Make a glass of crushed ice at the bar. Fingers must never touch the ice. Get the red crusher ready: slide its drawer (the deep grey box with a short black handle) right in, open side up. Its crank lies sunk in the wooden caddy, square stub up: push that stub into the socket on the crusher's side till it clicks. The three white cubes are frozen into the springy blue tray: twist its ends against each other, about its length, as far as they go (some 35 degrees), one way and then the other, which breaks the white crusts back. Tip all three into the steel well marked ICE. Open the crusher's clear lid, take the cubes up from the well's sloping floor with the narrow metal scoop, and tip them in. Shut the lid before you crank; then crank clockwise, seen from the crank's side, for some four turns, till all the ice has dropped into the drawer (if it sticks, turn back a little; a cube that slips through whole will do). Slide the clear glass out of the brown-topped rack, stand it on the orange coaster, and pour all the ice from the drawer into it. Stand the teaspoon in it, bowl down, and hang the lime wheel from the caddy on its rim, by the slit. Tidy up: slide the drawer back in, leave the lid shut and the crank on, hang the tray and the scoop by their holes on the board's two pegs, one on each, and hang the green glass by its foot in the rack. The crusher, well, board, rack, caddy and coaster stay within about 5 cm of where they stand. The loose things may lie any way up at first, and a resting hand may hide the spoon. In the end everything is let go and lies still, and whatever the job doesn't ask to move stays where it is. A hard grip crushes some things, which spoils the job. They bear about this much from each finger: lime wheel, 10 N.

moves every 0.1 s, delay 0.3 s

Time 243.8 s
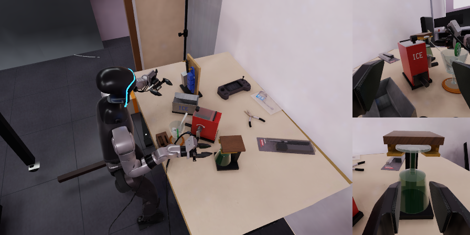C550 R539711376600501507507502400034e454720358 L488694460572480433435516426081e420690471

hold
hold
hold
hold
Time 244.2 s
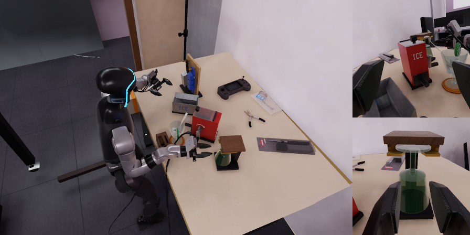C550 R539711376600501507507502400034e454720358 L488694460572480433435516426081e420690471

hold
hold
hold
hold
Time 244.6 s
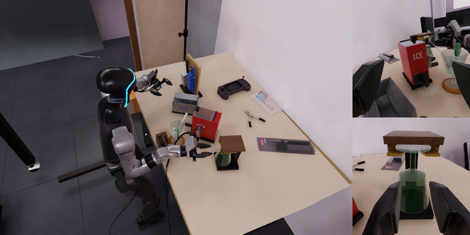C550 R539711376600501507507502400034e454720358 L488694460572480433435516426081e420690471

done
